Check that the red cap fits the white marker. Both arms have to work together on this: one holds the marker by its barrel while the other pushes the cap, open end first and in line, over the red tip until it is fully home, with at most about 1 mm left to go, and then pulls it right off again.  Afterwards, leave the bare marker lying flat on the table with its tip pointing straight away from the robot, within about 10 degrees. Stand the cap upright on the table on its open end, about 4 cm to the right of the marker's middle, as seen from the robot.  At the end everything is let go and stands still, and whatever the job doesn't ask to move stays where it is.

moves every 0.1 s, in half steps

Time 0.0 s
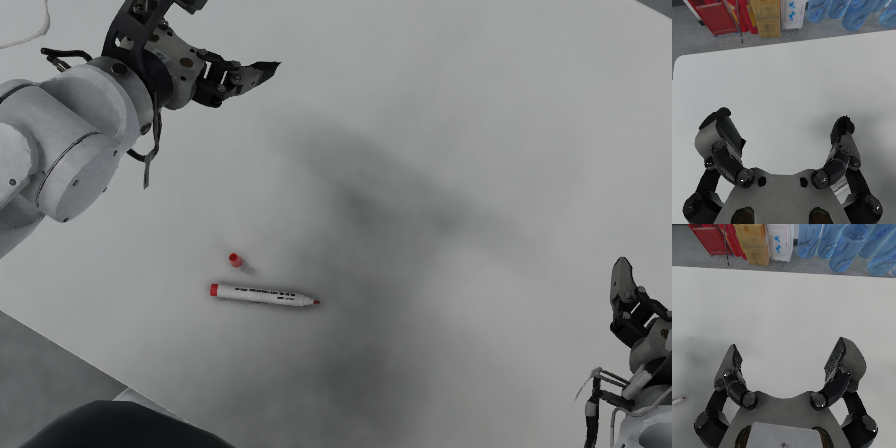C580 R580713272533553578592501460121e531711158 L471712334548556567581499442120e378696249

R474514488484492500460 L504518472497508514460
R447530473469484500460 L507536442494516529460
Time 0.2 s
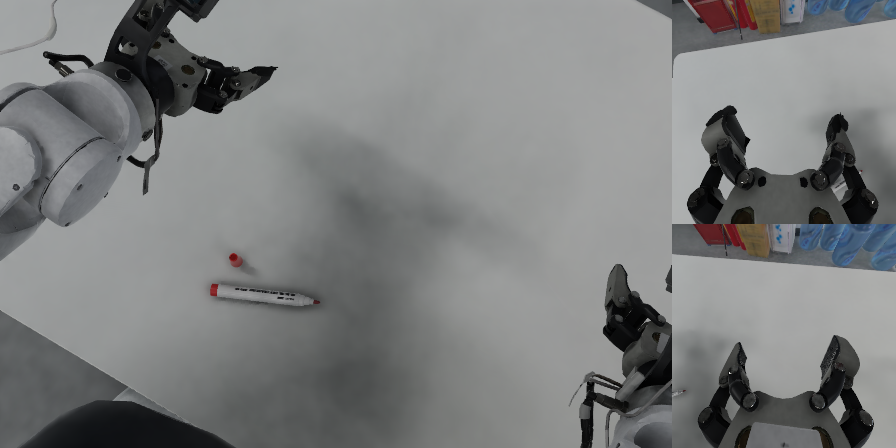C580 R577715270530560574593499464100e532711158 L471714330546561565579504439100e378696250

R432530468455470499460 L514544417490528546460
R428534466444462501460 L516546409485536553460
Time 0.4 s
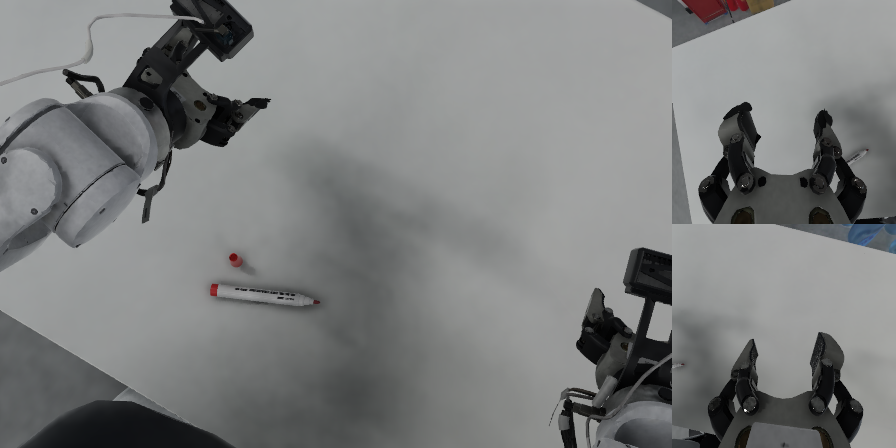C580 R569720266521573565597494476072e538710159 L471719322541572556571514431071e378694254

R436526471445458502469e695418507 L516542414483542554471
R440528473448454506482e759348504 L516540418482546552485
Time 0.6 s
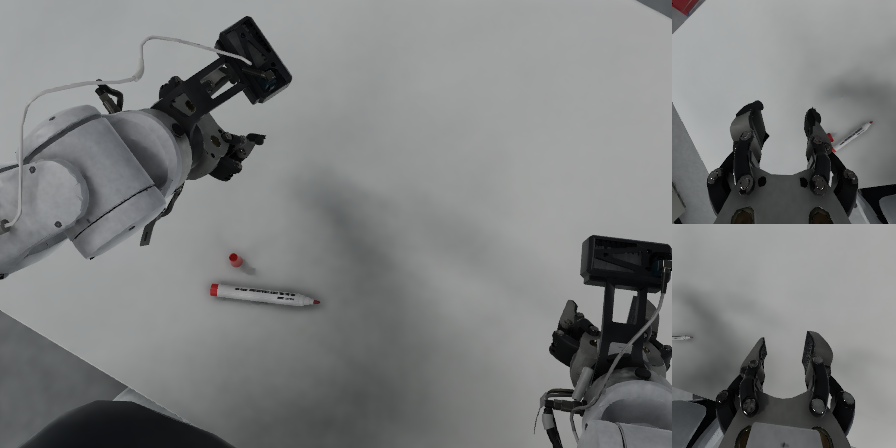C580 R559722264508583555600496492051e554702161 L472724313533583545556522420051e381692262

R453540453439448504495e725328526 L516538421480548549500e523426628
R463538450442450504500 L517538423477550547500e524376665
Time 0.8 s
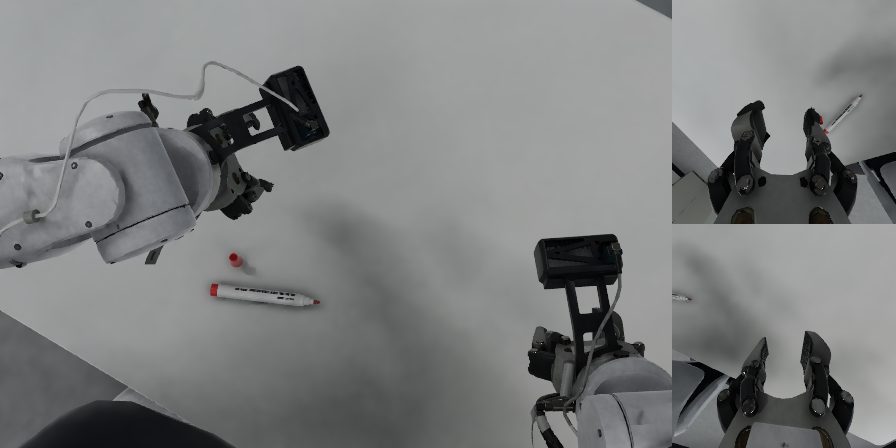C580 R553727259496593535599500512048e574687164 L475728302527591531537520409050e384685274

R447534462455452511500 L498540438480552549500
R434538463461454516500 L503540435477552544500
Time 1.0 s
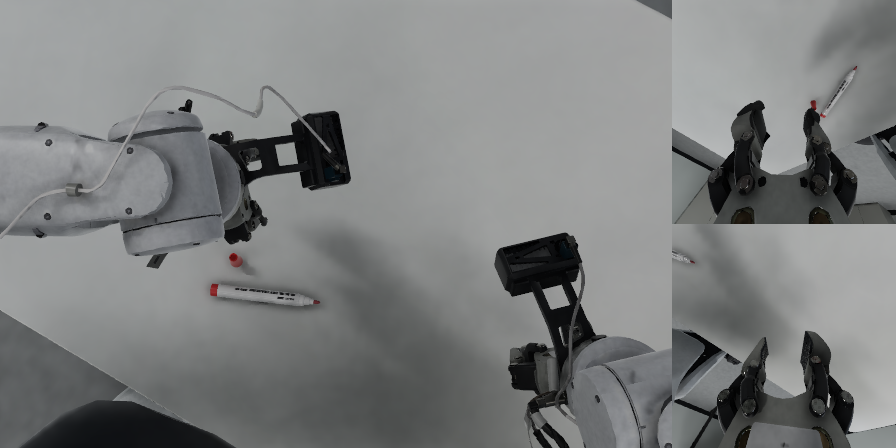C580 R546731255486597519595509529048e580679170 L475733295516597518516515403050e389675286

R428542461478474511500 L508548423475550536500
R430542465494494501500 L512552418474548530500
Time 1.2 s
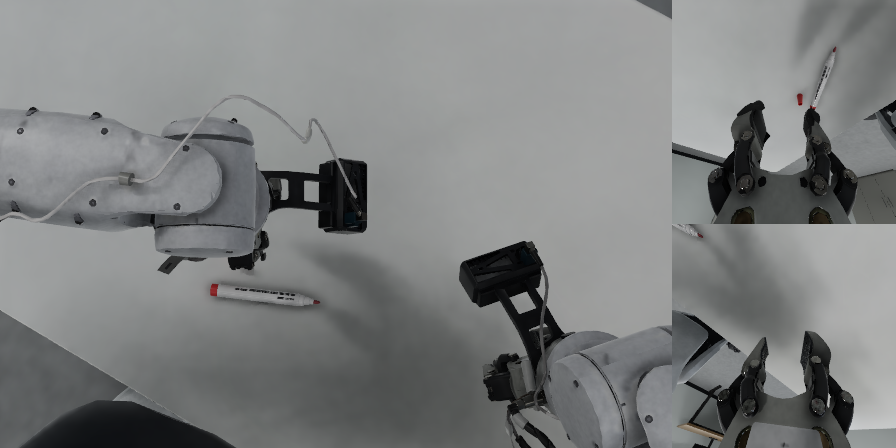C580 R540735251483598512593512533048e581677173 L476737287506600506497506400050e396671292

R434534467e504494500 L510558419482528517500e562492521
R446526472e508484505 L512558430497508507500e544504507
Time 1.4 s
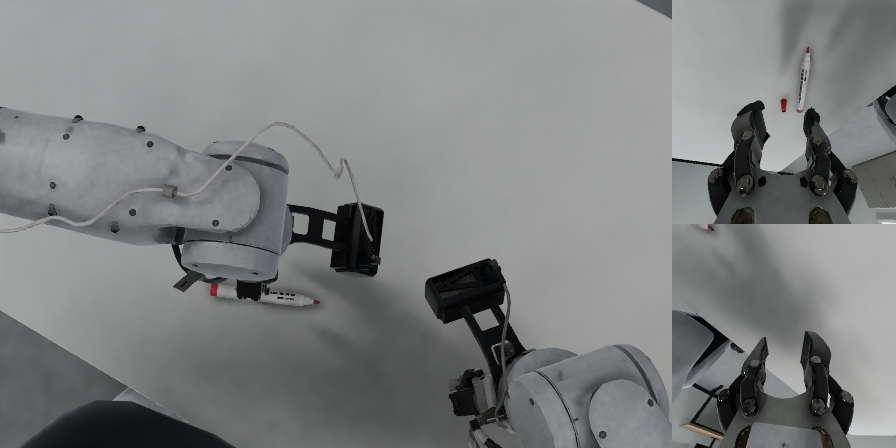C580 R534738249481598512593514534048e581678173 L478742281502600501490502401050e401670293

R480510486 L505548446
R494502494 L503538459
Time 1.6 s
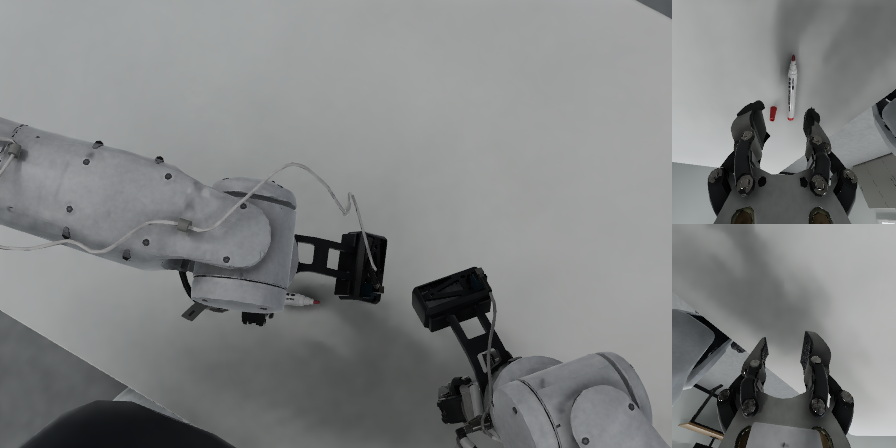C580 R531739247482598511593513534048e582676173 L478747275501600502489502401050e404672293

L499522479
Re508486505 L498510489e509490507
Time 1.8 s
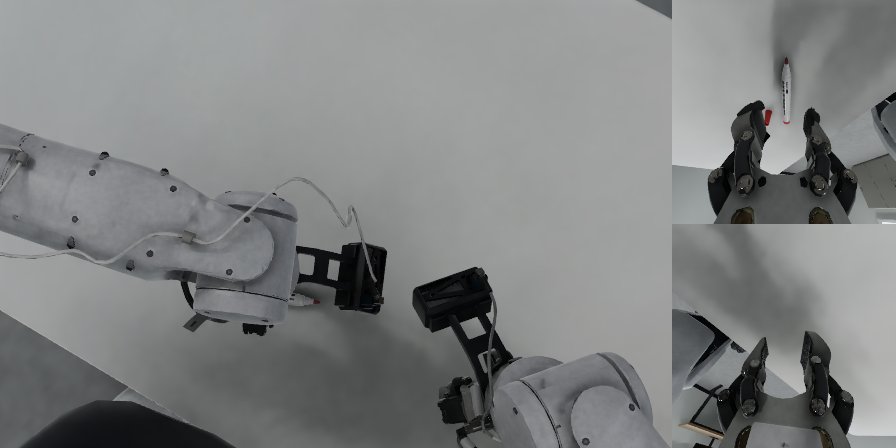C580 R531739247482598511593513534048e582676173 L478749272501600502489502401050e405673293

Re508486505 Le506486510
hold
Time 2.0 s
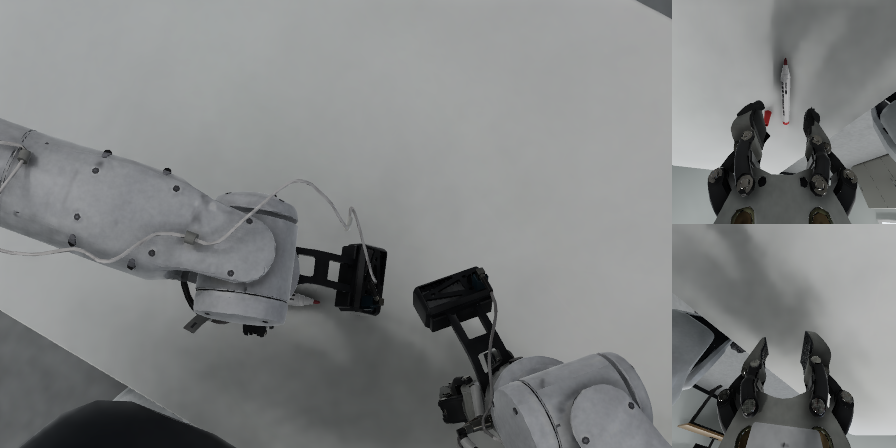C580 R532739247482598512593513534048e583675173 L478749272501600502489502401050e405671294

hold
hold
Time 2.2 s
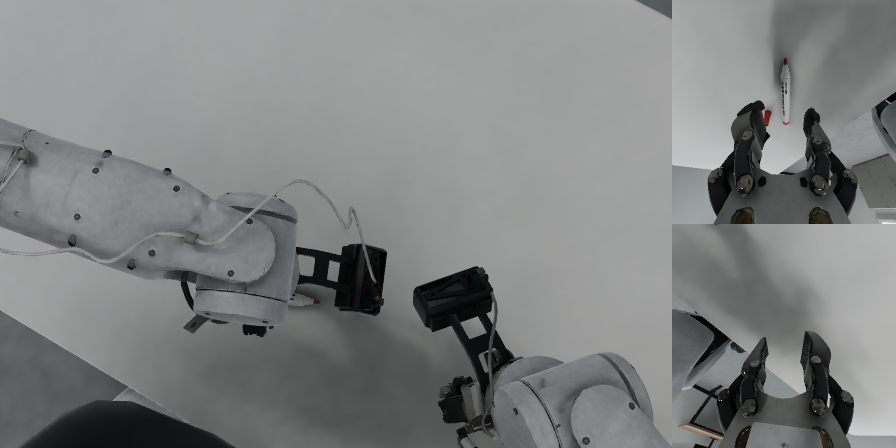C580 R531739247482598512593513534048e583675173 L478749273501600502489502401050e405671294

hold
hold
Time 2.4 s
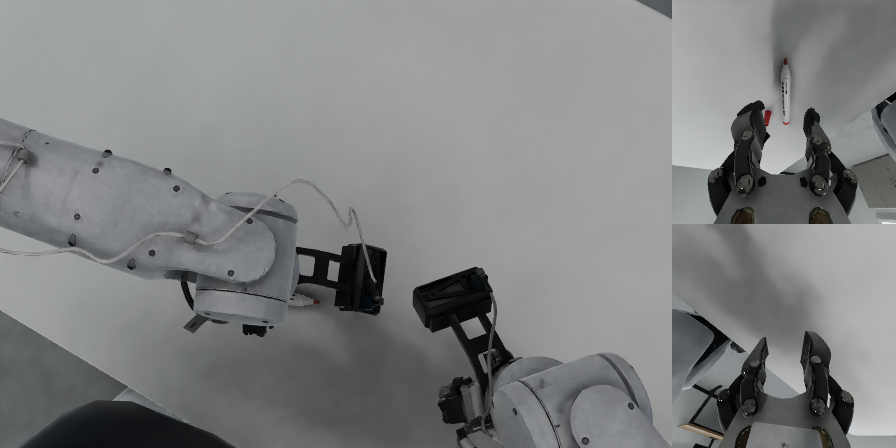C580 R531739247482598512593513534048e583675173 L478749273501600502489502401050e405671294

hold
hold
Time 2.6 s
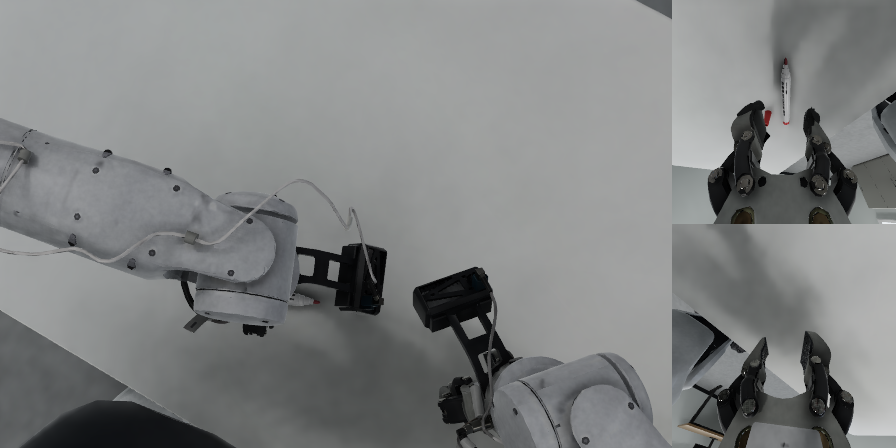C580 R531739247482598512593513534048e583675173 L478749273501600502489502401050e405671294

L495512499500498500483
L488526500500496500483
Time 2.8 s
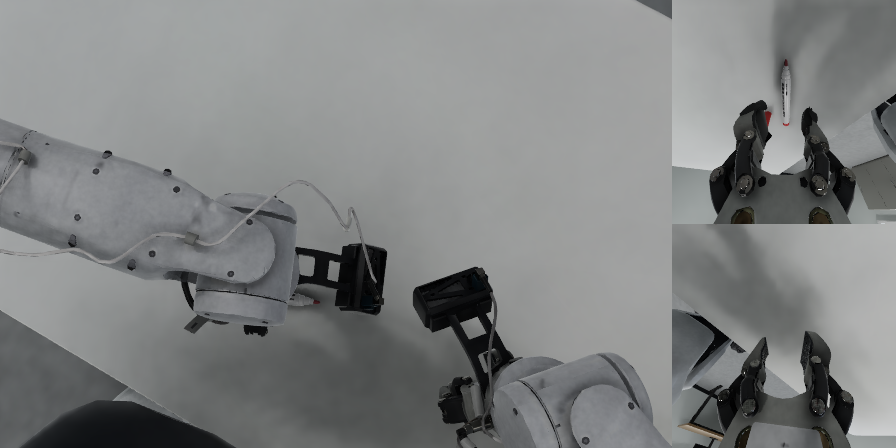C580 R531739247482598512593513534048e583675173 L478750273502600502490502401044e405671294

L486536499500498500489
L488540500e507488508
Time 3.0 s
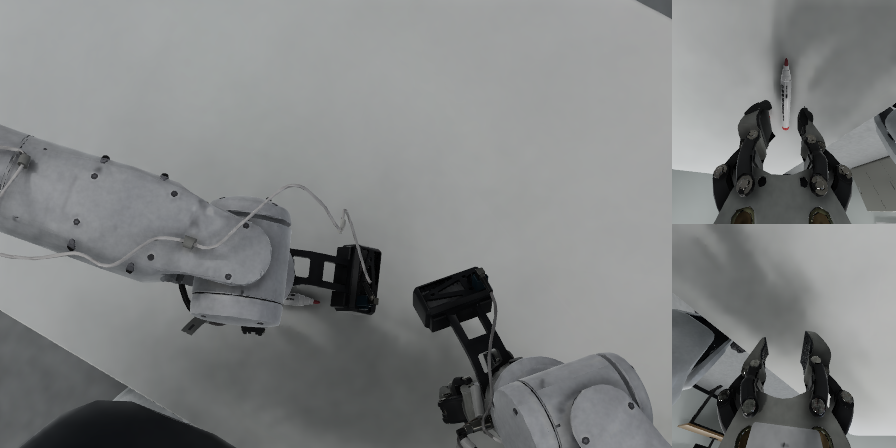C580 R531739247482598512593513534048e583675173 L477754272502600502491502400033e405672293

L493534500e514484512
L494528506
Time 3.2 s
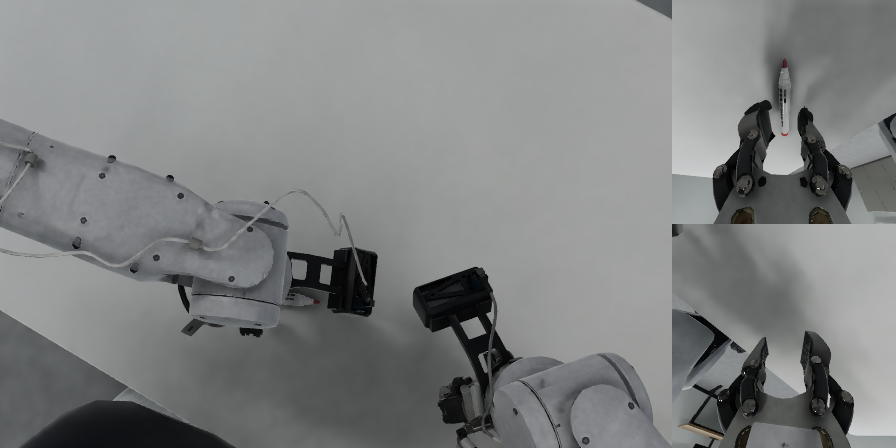C580 R531739247482598512593513534048e583675173 L477758273502600502491502400033e406671294

L498520501
L499516498
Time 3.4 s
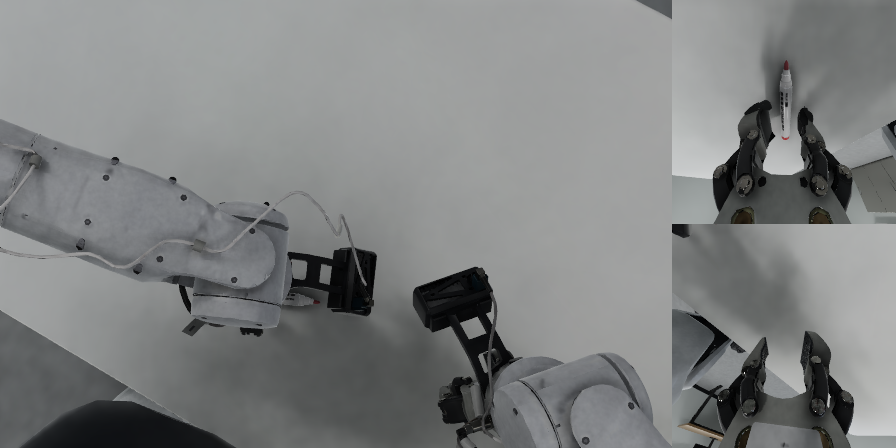C580 R531739247482598512593513534048e583675173 L476759273502600502491502400033e406671294

L499508498e510494506
L499504498e509492507
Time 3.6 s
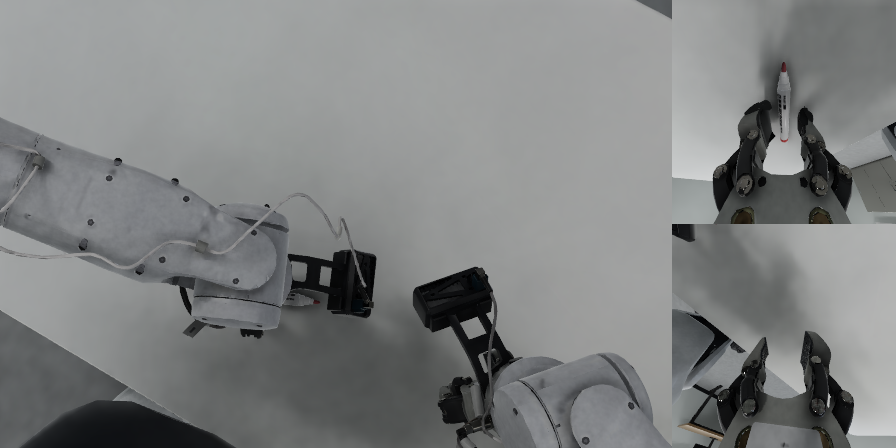C580 R531739247482598512593513534048e583675173 L476760272502600502491502400033e407670294

hold
hold
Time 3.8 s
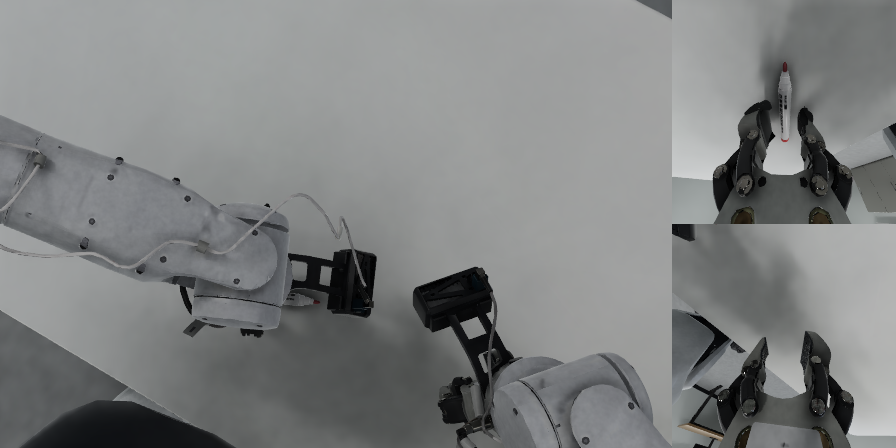C580 R531739247482598512593513534048e583675173 L476760272502600502491502400033e407670295

hold
L500500500500500500467
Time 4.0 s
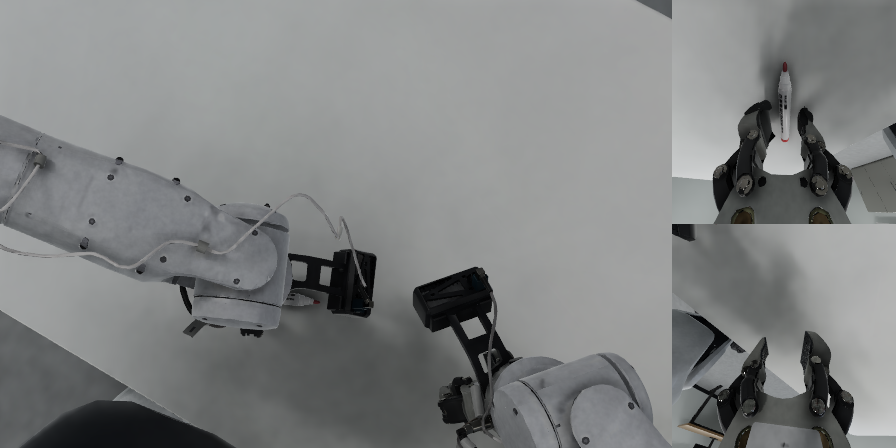C580 R531739247482598512593513534048e583675173 L476760272502600502491502400027e407670295

L500500500500500500467
L500500500500500500480
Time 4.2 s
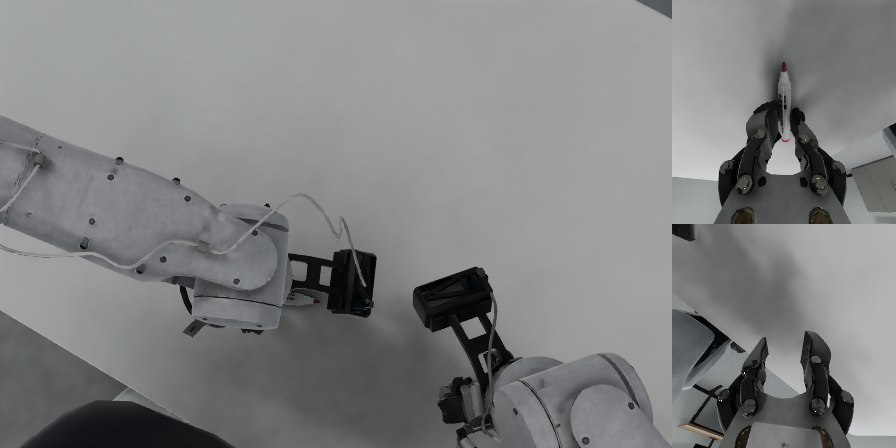C580 R531739247482598512593513534048e583675173 L476760272502600502491502400013e407670295

L500500500500500500488
L500500500500500500488
L500500500500500500488
L494470510
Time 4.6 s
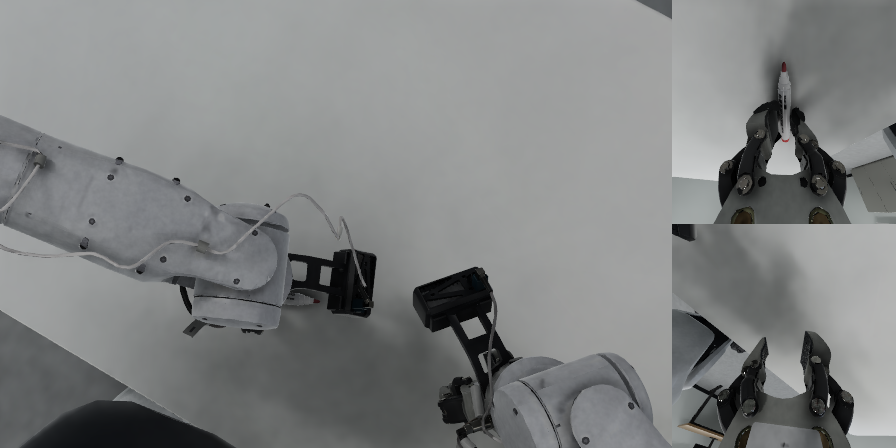C580 R531739247482598512593513534048e583675173 L476759272501600502491502400013e407669295

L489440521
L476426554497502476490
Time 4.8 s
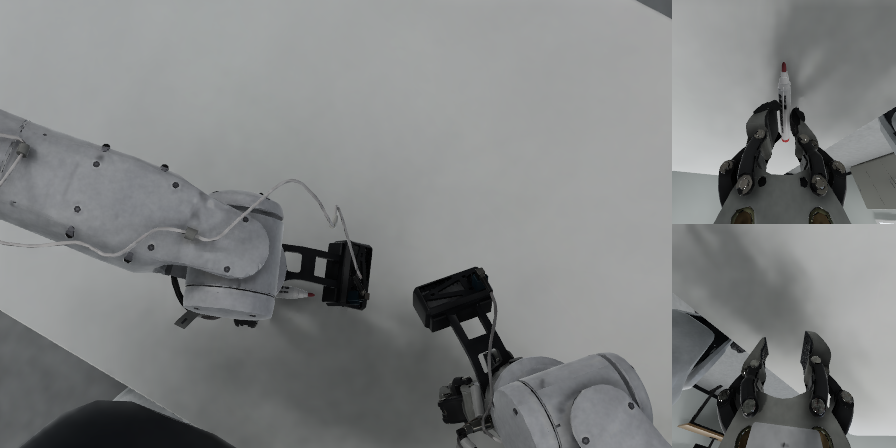C580 R531739247482598512593513534048e583675173 L475755274501600501491501400013e405667296

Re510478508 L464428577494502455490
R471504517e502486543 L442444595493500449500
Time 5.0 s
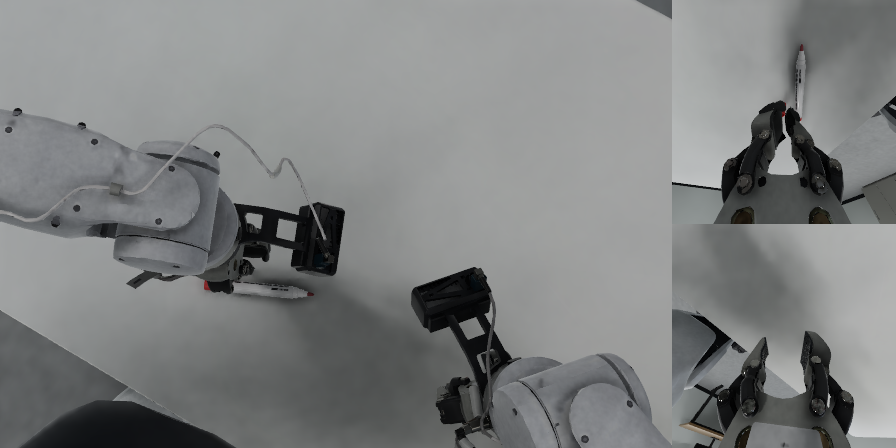C580 R530739247482598512593513534048e583673175 L472747283523597497488500401000e386658293

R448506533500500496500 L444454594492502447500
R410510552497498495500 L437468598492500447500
